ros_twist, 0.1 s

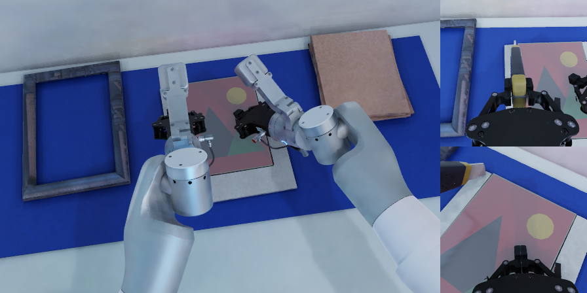R 666 -11 23, 59 46 -66, 62 -78 1, 0. L 619 109 120, 80 7 -60, 8 -100 0, 19. Camera 88 77 1013, 46 -4 -89, -8 -100 0

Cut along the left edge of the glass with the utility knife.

right_twist: {linear: {x: 0.000, y: 0.000, z: 0.000}, angular: {x: 0.00, y: 0.00, z: 0.00}}
right_gripper: {position: 0.001}
left_twist: {linear: {x: -0.046, y: 0.001, z: 0.002}, angular: {x: 0.01, y: -0.03, z: -0.01}}
left_gripper: {position: 0.000}
